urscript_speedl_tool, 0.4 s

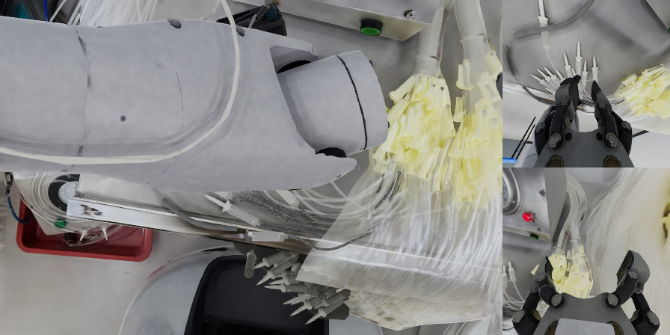R 332 619 123, 0 60 80, 100 -2 2, 121. L 41 686 80, -3 99 10, 95 -1 31, 18. Camera 763, 0 100 3, 100 0 0

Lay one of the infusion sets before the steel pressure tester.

speedl(in_tool([0.000, 0.000, 0.000, 0.00, 0.00, 0.00]), a=5) # right
rq_move(0) # right
speedl(in_tool([-0.023, 0.027, 0.033, 0.02, 0.15, -0.13]), a=5) # left
rq_move(217) # left
